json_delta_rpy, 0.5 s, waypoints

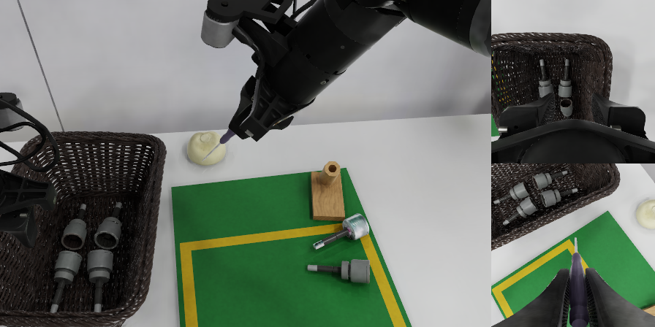R 397 -63 250, 28 48 -83, 85 -53 -2, 10. L 353 197 163, 13 -2 -99, 13 99 -1, 44. Camera 5 -9 583, 70 -10 -71, -14 -99 0

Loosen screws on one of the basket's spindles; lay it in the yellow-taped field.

{"right": {"position": {"x": 6.4, "y": 1.7, "z": 3.6}, "rotation": {"roll": 0.9, "pitch": -1.5, "yaw": -1.1}, "grip": 0.00}, "left": {"position": {"x": 0.3, "y": -0.1, "z": 0.0}, "rotation": {"roll": 0.0, "pitch": -0.1, "yaw": 0.0}}}
